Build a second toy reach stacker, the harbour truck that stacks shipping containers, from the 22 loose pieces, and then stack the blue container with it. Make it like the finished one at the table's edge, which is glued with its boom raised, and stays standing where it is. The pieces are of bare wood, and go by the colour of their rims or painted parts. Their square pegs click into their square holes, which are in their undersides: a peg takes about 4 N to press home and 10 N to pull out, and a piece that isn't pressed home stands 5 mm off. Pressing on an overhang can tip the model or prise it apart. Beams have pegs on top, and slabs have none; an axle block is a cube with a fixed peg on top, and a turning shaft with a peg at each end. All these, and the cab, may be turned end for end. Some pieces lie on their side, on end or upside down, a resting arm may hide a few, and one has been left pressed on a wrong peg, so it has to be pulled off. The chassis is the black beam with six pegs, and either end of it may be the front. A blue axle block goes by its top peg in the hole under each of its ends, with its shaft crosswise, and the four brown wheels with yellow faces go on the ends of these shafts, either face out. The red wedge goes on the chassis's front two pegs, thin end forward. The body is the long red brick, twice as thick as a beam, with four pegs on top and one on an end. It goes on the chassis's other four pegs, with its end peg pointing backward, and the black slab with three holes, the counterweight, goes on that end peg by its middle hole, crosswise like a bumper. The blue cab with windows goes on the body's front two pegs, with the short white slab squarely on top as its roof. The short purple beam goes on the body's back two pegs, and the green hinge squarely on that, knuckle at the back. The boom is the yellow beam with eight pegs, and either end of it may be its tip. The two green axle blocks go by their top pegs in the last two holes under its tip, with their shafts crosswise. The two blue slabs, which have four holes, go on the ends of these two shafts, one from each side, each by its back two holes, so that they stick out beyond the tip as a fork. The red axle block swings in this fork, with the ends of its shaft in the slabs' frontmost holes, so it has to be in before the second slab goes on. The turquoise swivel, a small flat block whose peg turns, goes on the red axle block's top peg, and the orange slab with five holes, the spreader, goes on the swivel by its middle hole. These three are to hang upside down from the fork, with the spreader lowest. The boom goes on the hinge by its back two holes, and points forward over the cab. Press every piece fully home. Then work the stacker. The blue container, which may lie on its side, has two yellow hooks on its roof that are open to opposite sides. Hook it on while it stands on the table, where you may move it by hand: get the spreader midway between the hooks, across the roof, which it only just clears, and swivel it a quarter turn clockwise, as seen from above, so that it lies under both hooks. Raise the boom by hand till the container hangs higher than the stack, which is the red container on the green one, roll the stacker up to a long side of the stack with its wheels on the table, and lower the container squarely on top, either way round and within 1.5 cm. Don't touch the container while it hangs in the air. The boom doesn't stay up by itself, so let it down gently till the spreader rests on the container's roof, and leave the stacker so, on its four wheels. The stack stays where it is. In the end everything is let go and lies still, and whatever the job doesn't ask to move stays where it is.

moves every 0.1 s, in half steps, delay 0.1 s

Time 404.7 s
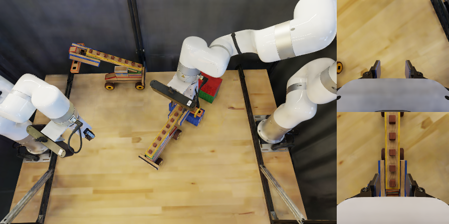C564 R507702351487597478584500446046e613600342 L414704323500600501584500446048e315609350

R502506499
hold
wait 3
R500512500501498502500
R500524500
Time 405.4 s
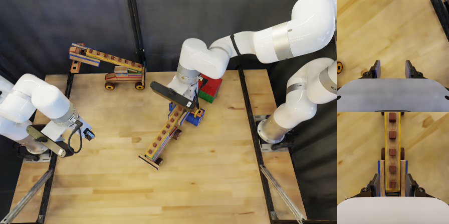C564 R507703351486597479585500447046e612600342 L414704323500600501584500446048e315609350

R505534497
R503534498
R503526498
R503516498
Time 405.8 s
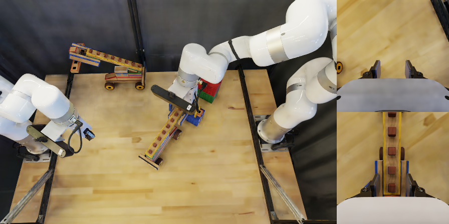C564 R507708351486597479585501447046e610600342 L414704323500600501584500446048e315609350

R502508499500500500474
R502504499500500500474
R501500497500500500482
R499500498500500500489
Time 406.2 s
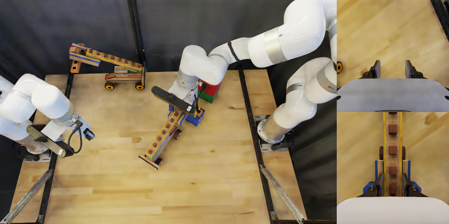C564 R508711351486597479585500447031e609600343 L414704323500600501584500446048e315609350

R500500500500500500489
R500500500500500500489
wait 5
R500498500
R500494500503500498490
R499492498505500497490
R498486497507498496490
R499480498510498494490
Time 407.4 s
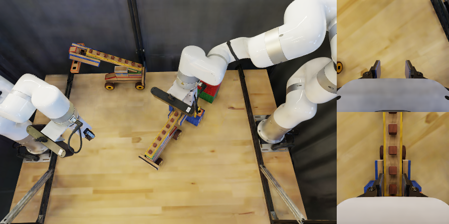C564 R508710350488598481585500447031e609600342 L414704323500600501584500446048e315609350

R496472498514500492490
R495468496515500491490
R492464495516498493490
R493462497516498493490
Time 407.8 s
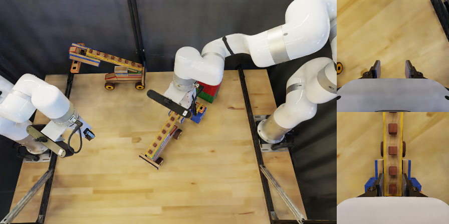C564 R508704350496600492584500446031e609600342 L414704323500600501584500446048e315609350

R493460497517498490490
R493458497517500490490
R493458497517500490490
R495458499518498492490
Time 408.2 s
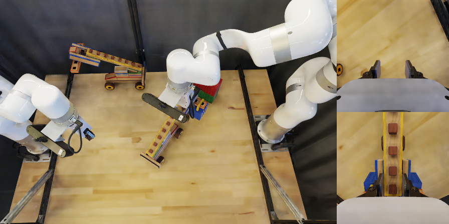C564 R508696350504600506584499446031e608600341 L414704323500600501584500446048e315609350

R498462504518498492490
R501462509517500490490
R503464512515500491490
R505466516514498492490
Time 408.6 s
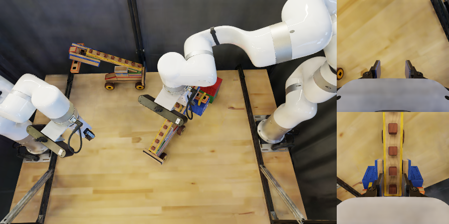C564 R509689352513597519584499446031e605601341 L414704323500600501584500446048e315609350

R507470519514500492490
R508472521513500495490
R507478516510500497490
R505482513508500498490
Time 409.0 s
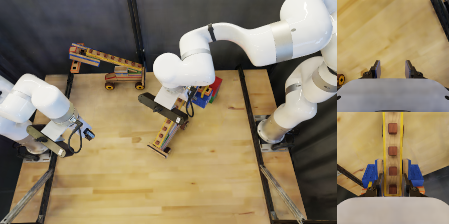C564 R512683356519594529585499447031e603601341 L414704323500600501584500446048e315609350

R502486508
R500490504503500498490
R500492504
R496496500
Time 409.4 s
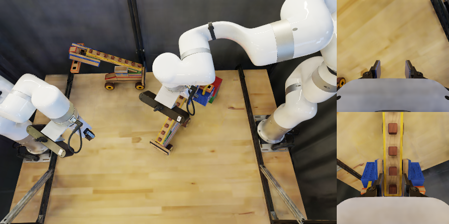C564 R513681358521592532585499447031e603601341 L414704323500600501584500446048e315609350

R498496501
R498496501
R498496501
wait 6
R502500503
R504500507
R509500515
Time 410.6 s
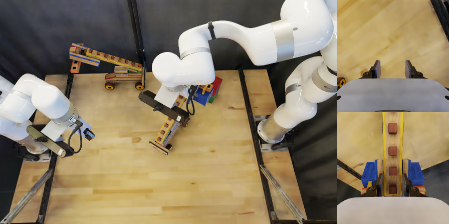C564 R513681358520592532585500447031e604601341 L414704323500600501584500446048e315609350

R513502522
R521502532
R526502536
R529500541
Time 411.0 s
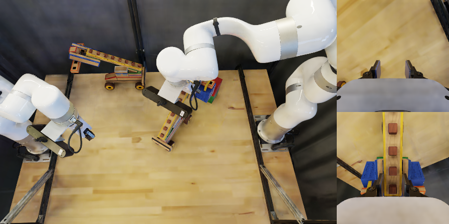C564 R516681363520592532585500447031e607600341 L414704323500600501584500446048e315609350

R530502543
R532502546
R532502546
R530502543
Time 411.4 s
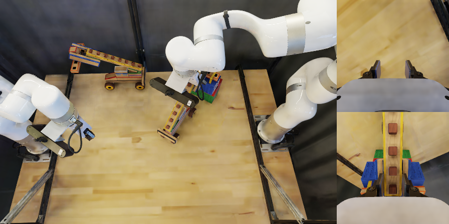C564 R521681372520592532585500447031e612600340 L414704323500600501584500446048e315609350

R527502537
R523500531
R517502525502502499490
R512502516
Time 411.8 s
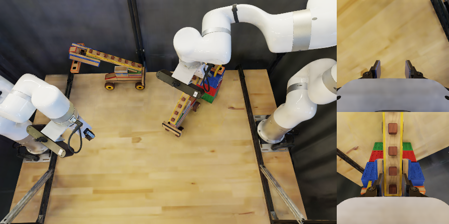C564 R526680380521592533585500447031e616600340 L414704323500600501584500446048e315609350

R508502509
R505502504
hold
hold
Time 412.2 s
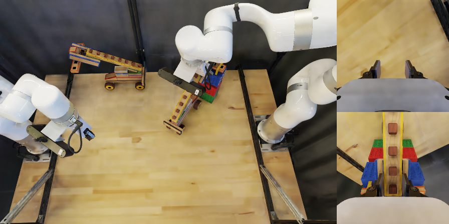C564 R527681381521592533584500446031e617600340 L414704323500600501584500446048e315609350

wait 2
R500504500
R499506498498500501490
R499508498
R499508498497500502490
R499510498495500503490
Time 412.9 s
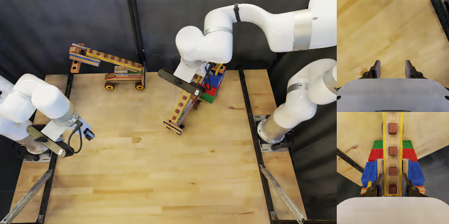C564 R527682381520593532585500447031e617600340 L414704323500600501584500446048e315609350

R500510500495500503490
R500512500495500503490
R502510499495500503490
R502510499
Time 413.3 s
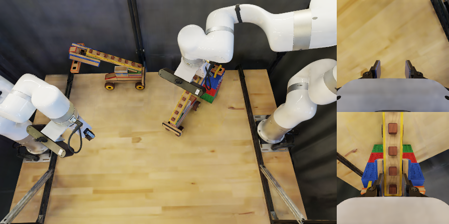C564 R527684381518594529585500447031e617600340 L414704323500600501584500446048e315609350

R500508500497500502490
R500508500
R503504501
R502504499
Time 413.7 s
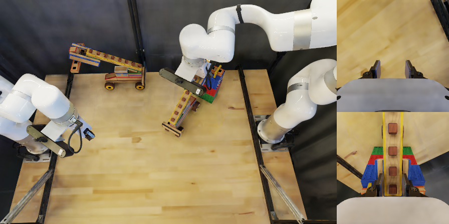C564 R527685381516595527585500447031e618600340 L414704323500600501584500446048e315609350

hold
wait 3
R500502500497500499515
R500502500497500499515
R500500500500502500512
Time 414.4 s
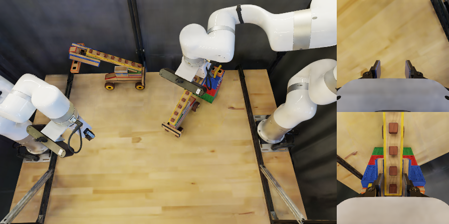C564 R527685381516595526585500447037e618600340 L414704323500600501584500446048e315609350

hold
hold
hold
hold
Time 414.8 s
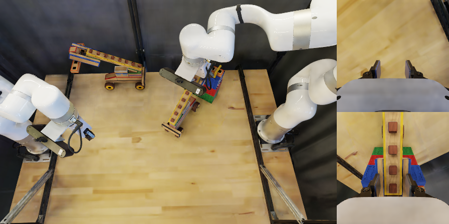C564 R527685381516595526585500447045e618600340 L414704323500600501584500446048e315609350

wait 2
R498484497
R495468491
R502448485496498505500
R514436480491498508500
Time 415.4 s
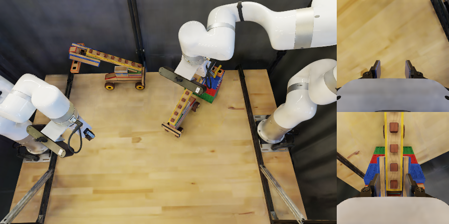C564 R527681379517595525585499447045e620600339 L414704323500600501584500446048e315609350

R557452487478502518500
R599478490466502525500
R598492500472504519500
R571498498480504514500
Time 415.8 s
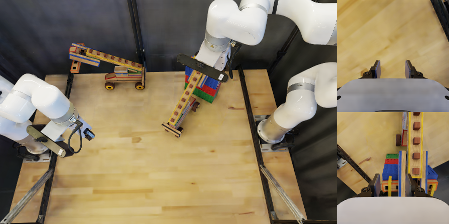C564 R540674376505600507585499448045e636603335 L414704323500600501584500446048e315609350

R536502497491502508500
R513500502
hold
hold
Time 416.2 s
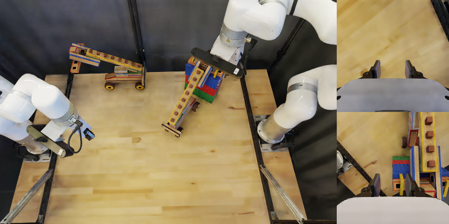C564 R547674375500600500585500447045e645606333 L414704323500600501584500446048e315609350

hold
hold
hold
hold
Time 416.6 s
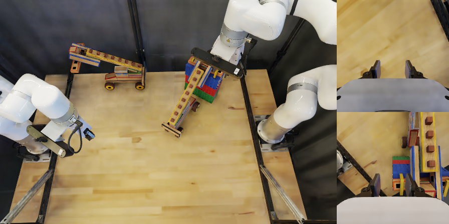C564 R547674375500600501585500447045e645606333 L414704323500600501584500446048e315609350

hold
hold
hold
hold
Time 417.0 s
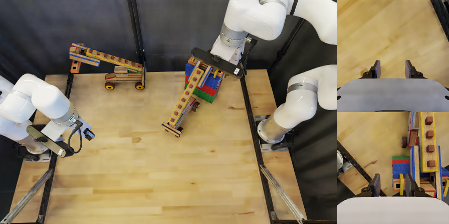C564 R547674375500600501585500447045e645606333 L414704323500600501584500446048e315609350

hold
hold
hold
hold
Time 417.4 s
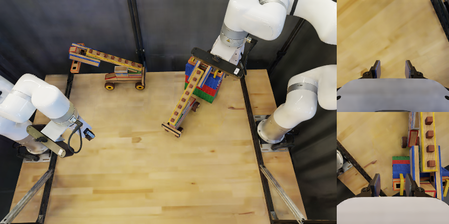C564 R547674375500600501585500447045e645606333 L414704323500600501584500446048e315609350

done
